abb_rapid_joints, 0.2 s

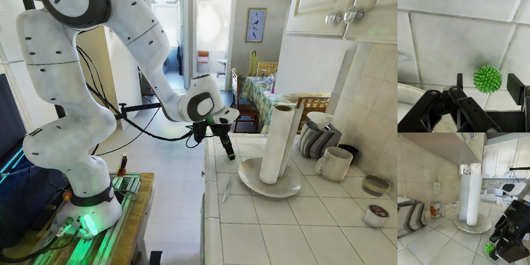R joints -21 -3 41 -150 -27 168 42, 484 187 30, 38 1 -93, -8 100 -2, 59. Camera 341 -504 490, 1 89 -46, 100 -1 1
MoveAbsJ [-21.2,-2.7,41.4,-149.7,-26.6,168.4,41.5], vmax, fine, tool0;
g_MoveTo 58.6;

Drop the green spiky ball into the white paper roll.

MoveAbsJ [-22.0,-1.0,41.7,-149.1,-29.6,169.2,44.1], vmax, fine, tool0;
g_MoveTo 58.3;
